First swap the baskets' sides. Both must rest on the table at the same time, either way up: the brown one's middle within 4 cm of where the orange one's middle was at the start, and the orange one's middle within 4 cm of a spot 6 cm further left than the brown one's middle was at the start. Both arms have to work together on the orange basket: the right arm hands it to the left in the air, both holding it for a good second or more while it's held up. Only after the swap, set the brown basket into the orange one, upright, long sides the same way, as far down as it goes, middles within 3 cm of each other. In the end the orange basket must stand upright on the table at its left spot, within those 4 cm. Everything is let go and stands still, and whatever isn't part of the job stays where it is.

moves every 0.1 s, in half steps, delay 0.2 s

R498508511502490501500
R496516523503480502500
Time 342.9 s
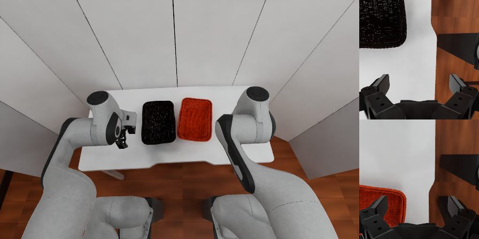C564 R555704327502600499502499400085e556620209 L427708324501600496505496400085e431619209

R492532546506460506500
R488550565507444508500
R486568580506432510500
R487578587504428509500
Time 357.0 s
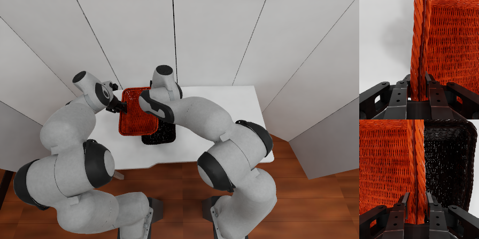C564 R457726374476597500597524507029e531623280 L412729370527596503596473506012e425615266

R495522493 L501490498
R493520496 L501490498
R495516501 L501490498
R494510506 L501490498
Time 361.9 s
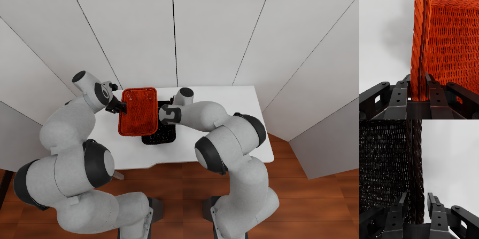C564 R480765373476597499597524507021e530630292 L411728370527596502596473507012e425615266

R497518510498500499489
R499514506498500499489
R503514499497500498489
R502514497
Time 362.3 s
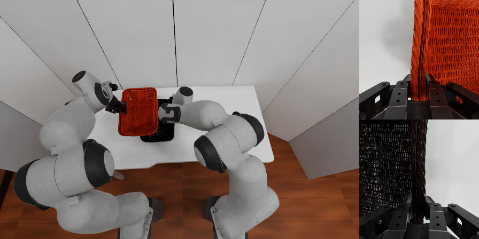C564 R479765375475597500597525508011e530632293 L411728370527596502596473507012e425615266

R503514495
R503514495
R503514495
R504488493
R505462491
R549438491
R595416492
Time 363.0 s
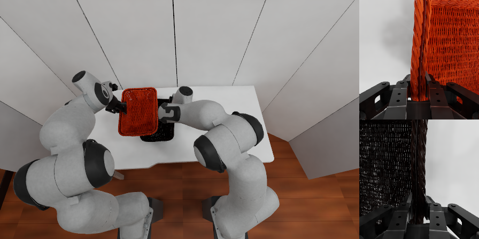C564 R478765376475597500597525508011e530632293 L411728370527596502596473507012e425615266

R652418497
R693428494
R713444487
R714458478
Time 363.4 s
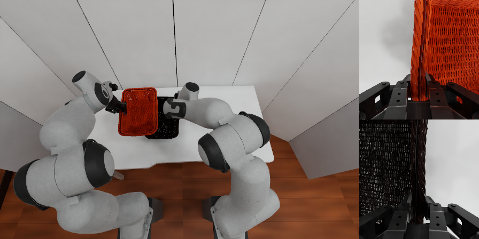C564 R490761379475597498597525506011e535629293 L411728370527596502596473507012e425615266

R699464476
R684466477
R637486475
R595504476
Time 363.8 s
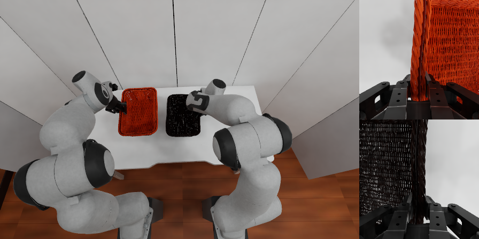C564 R523760381476597499597524506011e545626291 L411728370527596502596473507012e425615266

R543510474
R509514477
R493514484
R490512490
